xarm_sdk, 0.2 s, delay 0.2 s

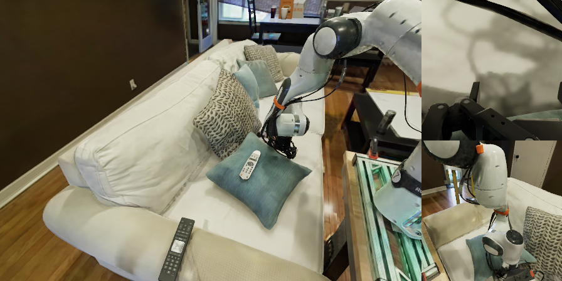R 357 -383 66, 1 -1 -100, -93 37 -1, 85. Camera 351 552 844, 31 -73 -60, -92 -38 -1
arm.set_servo_cartesian([356.6, -383.4, 65.6, -179.5, -0.2, -111.8])
arm.set_gripper_position(850)

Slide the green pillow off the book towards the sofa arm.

arm.set_servo_cartesian([367.1, -323.2, 77.2, -180.1, 0.2, -112.7])
arm.set_gripper_position(838)
